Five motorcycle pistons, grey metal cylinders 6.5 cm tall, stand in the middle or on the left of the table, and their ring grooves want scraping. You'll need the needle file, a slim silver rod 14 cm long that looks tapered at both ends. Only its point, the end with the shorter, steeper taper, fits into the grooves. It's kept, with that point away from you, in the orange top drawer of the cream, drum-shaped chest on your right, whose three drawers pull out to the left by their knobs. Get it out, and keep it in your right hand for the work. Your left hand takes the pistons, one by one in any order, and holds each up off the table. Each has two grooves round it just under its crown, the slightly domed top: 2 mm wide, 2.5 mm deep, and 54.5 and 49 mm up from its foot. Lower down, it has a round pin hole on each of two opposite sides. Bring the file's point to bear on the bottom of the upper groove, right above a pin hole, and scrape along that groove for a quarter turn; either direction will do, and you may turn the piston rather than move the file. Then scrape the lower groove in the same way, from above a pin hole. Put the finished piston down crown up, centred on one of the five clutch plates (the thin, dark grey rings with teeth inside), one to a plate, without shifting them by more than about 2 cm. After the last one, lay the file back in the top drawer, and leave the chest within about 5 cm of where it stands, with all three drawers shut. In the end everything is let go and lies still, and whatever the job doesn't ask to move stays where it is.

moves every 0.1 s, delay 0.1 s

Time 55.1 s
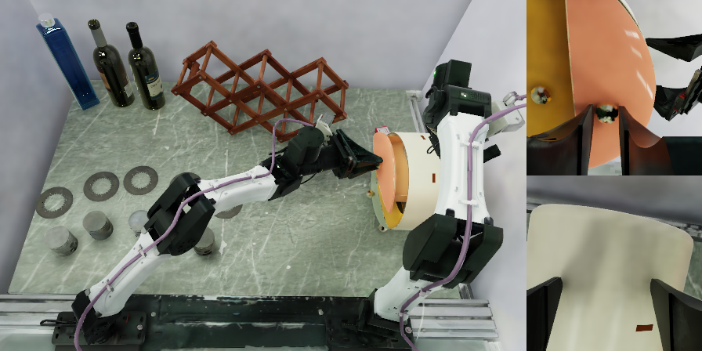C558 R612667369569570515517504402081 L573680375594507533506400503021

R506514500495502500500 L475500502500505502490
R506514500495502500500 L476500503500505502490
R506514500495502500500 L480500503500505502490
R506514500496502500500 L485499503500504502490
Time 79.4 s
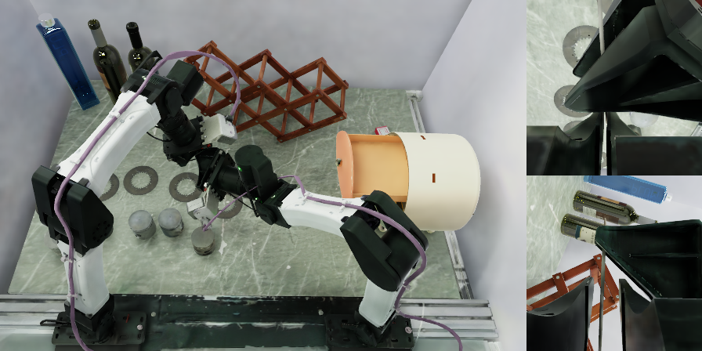C558 R465683375413525542470405495020 L461686372528596506517501402002

hold
R500501500499500500480
R500501500499500500480
R500501500499500500489
hold
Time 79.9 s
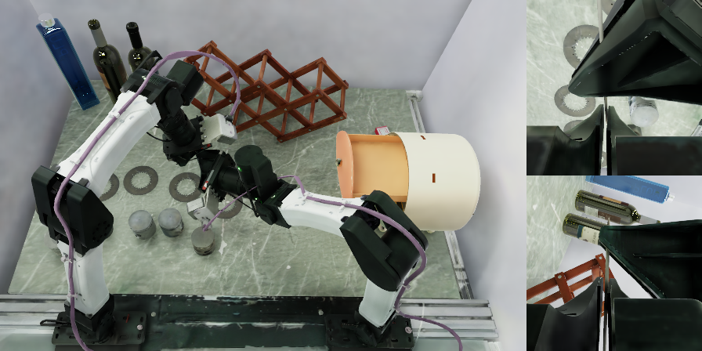C558 R466684375413526542469405496002 L461686372528596506517501402002

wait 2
L501500501500500500529
L501500501500500500529
L501500501500500500524
hold
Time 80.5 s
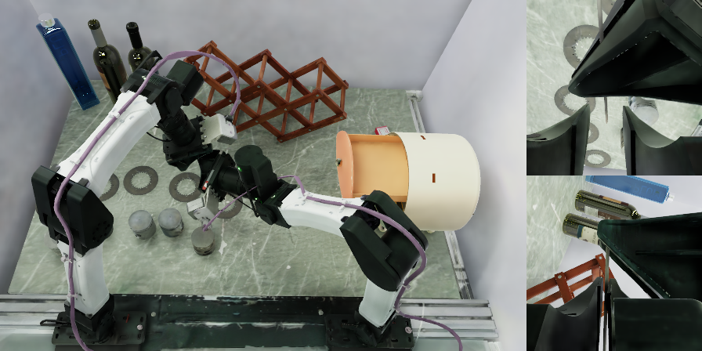C558 R466684375413526542469405496002 L461686373528596506517501402029

hold
hold
hold
L500502500
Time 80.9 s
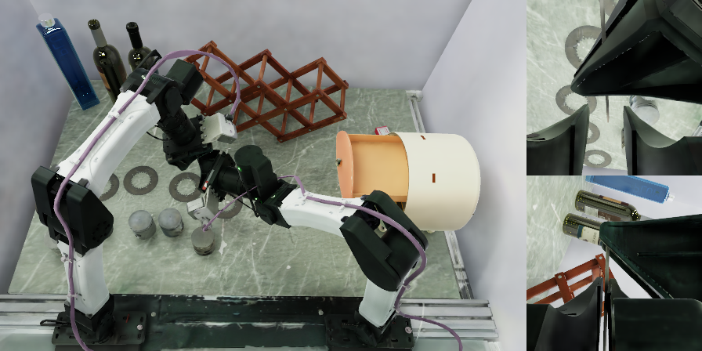C558 R466684375413526542469405496002 L461686373528596507518502402030

L500502500
L500502499
L500502499
L500502499
L500502500
L500502500
L500502499
L500502499
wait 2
L500502500
hold
L486503497
L473505495
L454507491499498500540
L442500490502496499540
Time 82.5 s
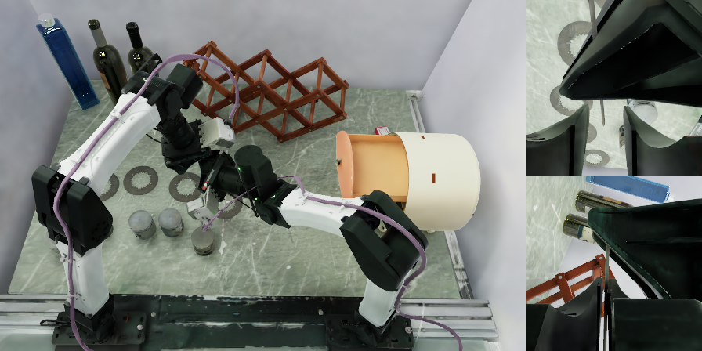C558 R466684375413526542470405496002 L458690371526597503518498402036

R509499496499500501499 L444495488503486498540
R519498492497501502499 L451496484502479499514
R525499489496501502499 L454503480499468500509
R528496486496502503499 L451510478497458502500
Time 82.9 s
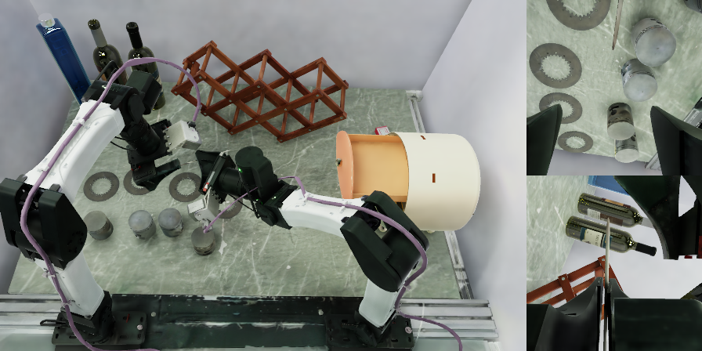C558 R467685374413527540469405498002 L440691367525597505532497405081

R521491492498502503499 L445513476495451503500
R514494496499502502499 L441512476495448504500
R509497499 L441512476496447504500
R508501500 L442513475495447505500
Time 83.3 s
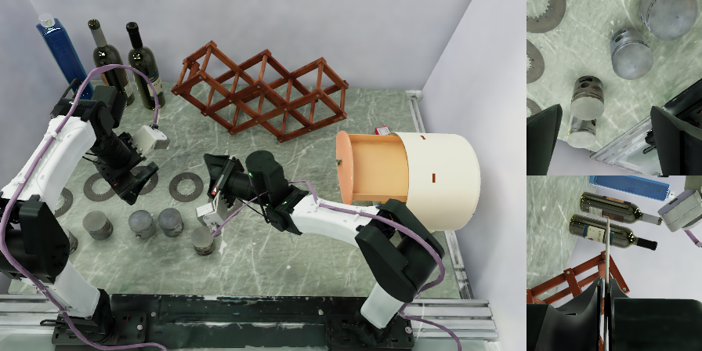C558 R471683371412526541472404500002 L423697359518598507570492430081

R508501499 L443513474495447505500
R508501499 L443513474495447505500
R507500499 L443514473494447506500
R504497500 L442514473494447506500
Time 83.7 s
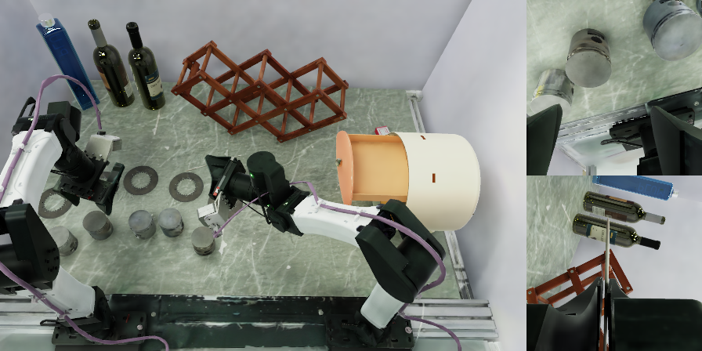C558 R472684371413527541471404501002 L405702351511599506597491476081

R502496500 L446514474494450506500
L449514475494453506500
L460512480494463505500
L470511484494471504500
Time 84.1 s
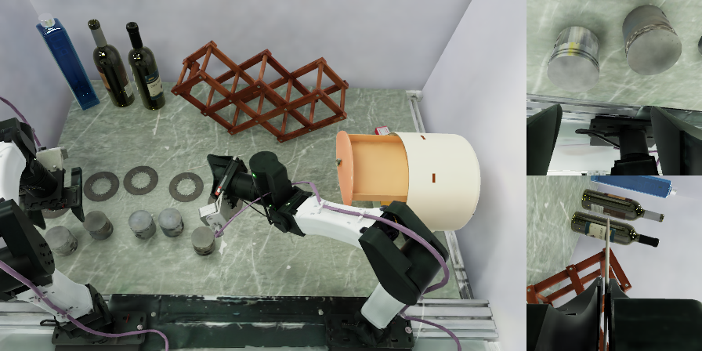C558 R473683371413526541472404501002 L388706343503600504597496526081

L483509490496482502500
L492506493497490501500
L496504495498495501500
L497503495498497501500
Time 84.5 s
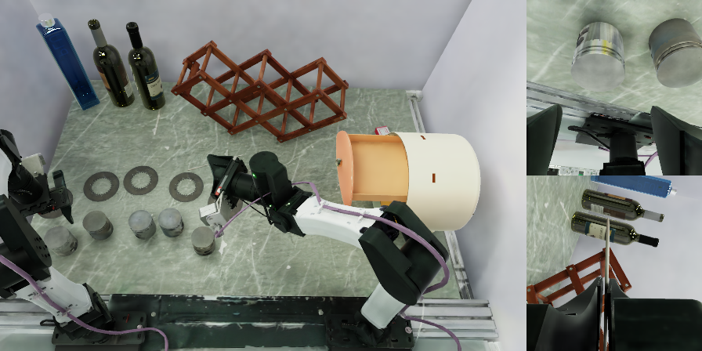C558 R473683371413526541472404501002 L383708341501600501591499542081

L497503495498497501500
L498503495498497500500
L498503495
L498502497
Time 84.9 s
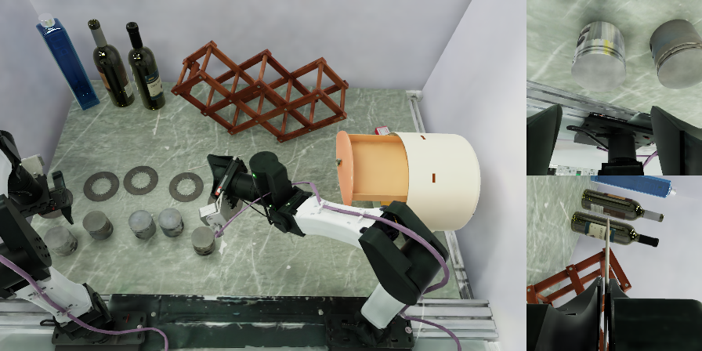C558 R473683371413526541472404501002 L382708340501600501590499544081

L499501498
hold
hold
hold
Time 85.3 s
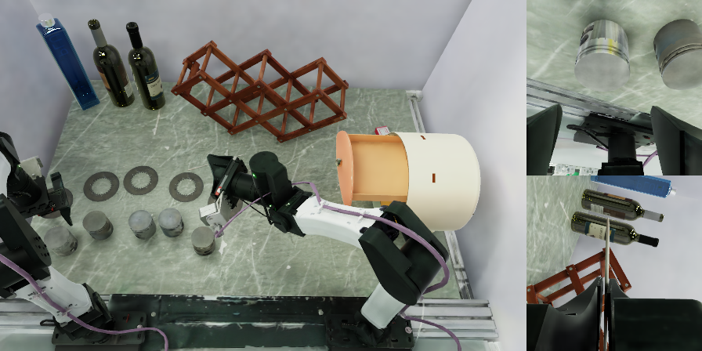C558 R473683371413526541472404501002 L382709340501600500589499545081

L498509500
L495518501500499500500
L495527501
L495530502
L496527504
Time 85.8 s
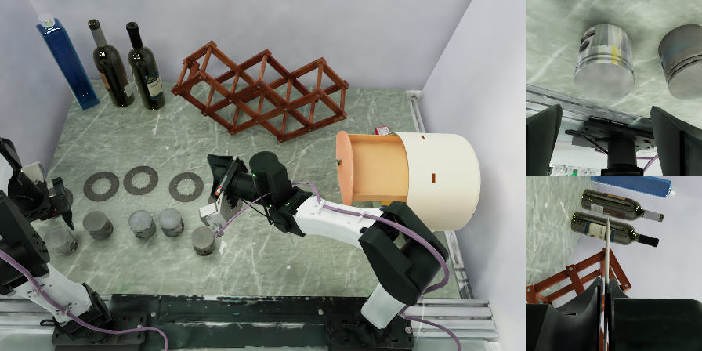C558 R473683371413526541472404501002 L382714339502600498589499546081

L495524506503501502500
L495515507503501502500
L495508506503501502500
L496502505502501502500
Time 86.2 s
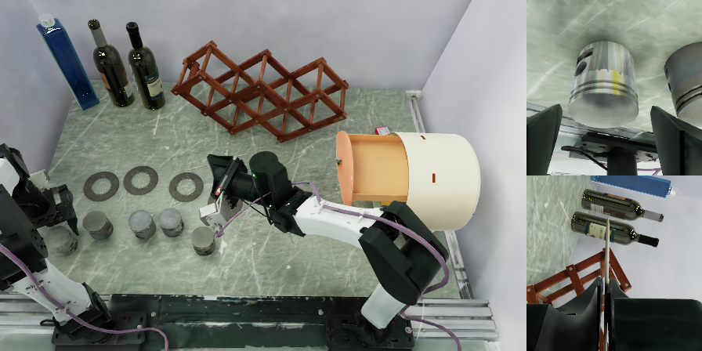C558 R473683371413526541472404501002 L382721339502600498588499547081

L497500504
L498500502
hold
hold
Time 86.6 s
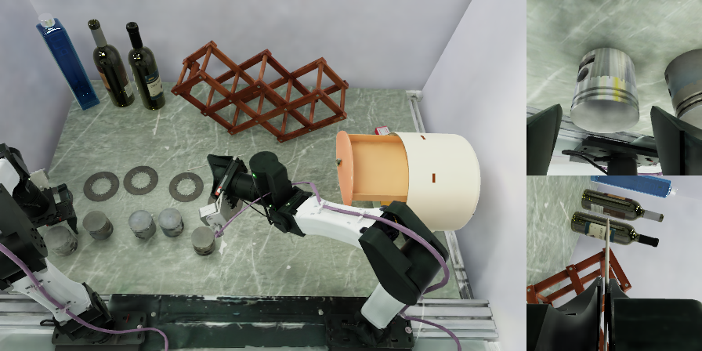C558 R473683371413526541472404501002 L381722339501600499588500547081

hold
hold
hold
L500499500500501500460
L500499500500501500460
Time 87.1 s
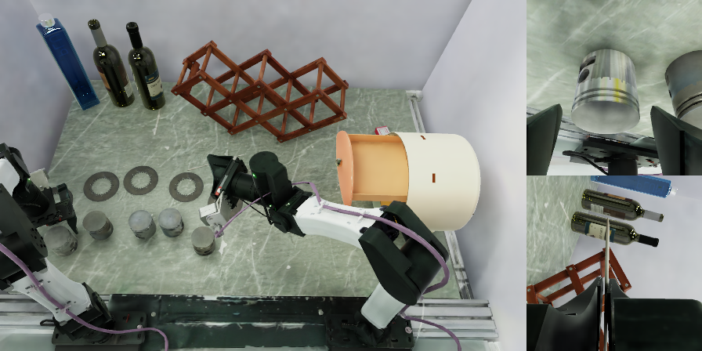C558 R473683371413526541472404501002 L381722340501600499589500546076

L500499500500501500460
L500499500501500500460
L500499501501500500460
L500499500500500500460
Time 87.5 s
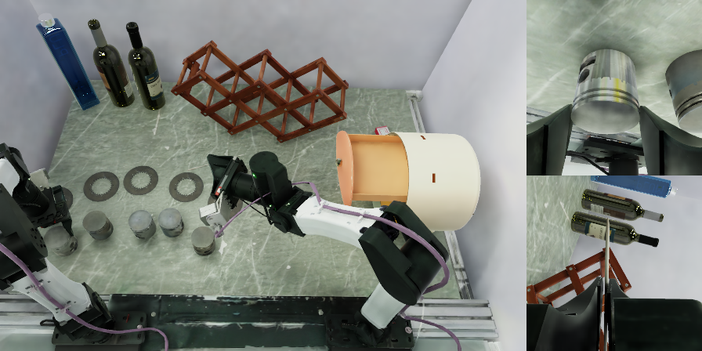C558 R473683371413526541472404501002 L381722340500600499589500546059

L500486500
L500472500
L500450501
L500431501
L505431500502504500490
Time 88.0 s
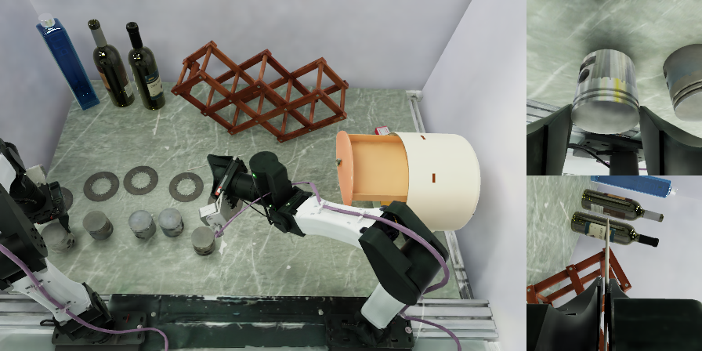C558 R473683371413526541472404501002 L379716341500600499589500546059

L513439495502507499490
L526459494502517498490
L535473497503525497490
L544481505506537497490
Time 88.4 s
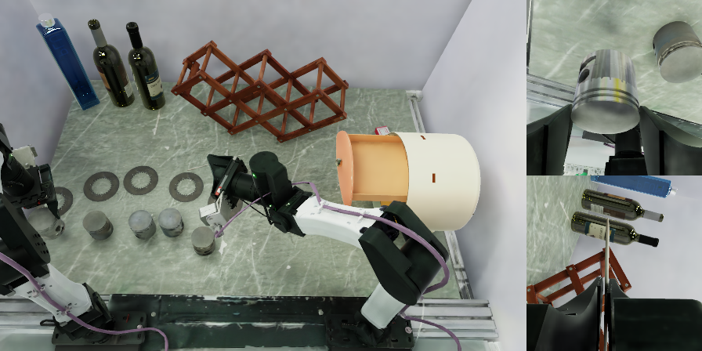C558 R473683371413526541472404501002 L381702343499600502593500538059

L549485511510545496490
L553488512511550496490
L553490514512553495490
L552491516513554495490
